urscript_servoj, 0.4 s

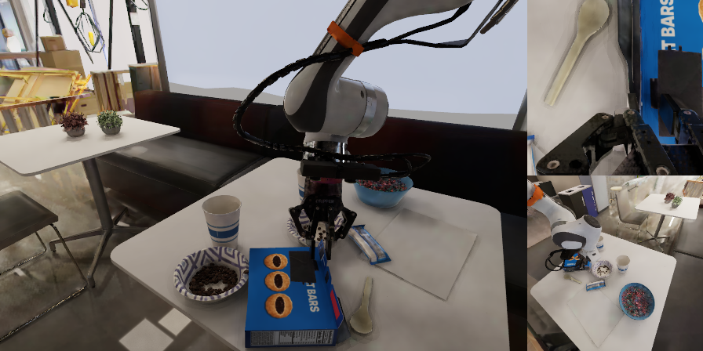R joints 13 33 -13 -119 43 129 21, 509 78 61, -20 42 -89, 82 56 7, 27. Camera 331 519 444, 53 -74 -42, -82 -57 -1
servoj([0.2243, 0.5706, -0.2323, -2.0739, 0.7507, 2.2570, 0.3625])
rq_move(176)

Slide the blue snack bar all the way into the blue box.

servoj([0.2452, 0.5088, -0.2623, -2.0945, 0.6873, 2.1948, 0.4335])
rq_move(175)
